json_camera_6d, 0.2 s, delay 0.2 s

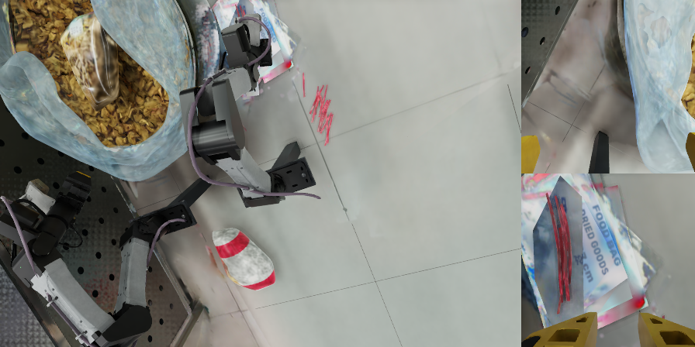R -6 -367 1057, 20 -61 77, 97 1 -24, 24. L -488 48 984, -5 -53 84, 55 -72 -42, 93. Camera 1303, -23 32 -92
{"right": {"position": [-0.006, -0.367, 1.057], "rotation": [-0.142, -0.794, -0.591, 0.970, 0.007, -0.243], "gripper": 0.024}, "left": {"position": [-0.488, 0.048, 0.984], "rotation": [-0.836, -0.438, -0.330, 0.546, -0.724, -0.421], "gripper": 0.093}}

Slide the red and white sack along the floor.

{"right": {"position": [-0.013, -0.329, 1.039], "rotation": [-0.172, -0.839, -0.516, 0.959, -0.024, -0.281], "gripper": 0.024}, "left": {"position": [-0.474, 0.081, 1.022], "rotation": [-0.925, -0.341, -0.169, 0.380, -0.813, -0.441], "gripper": 0.094}}
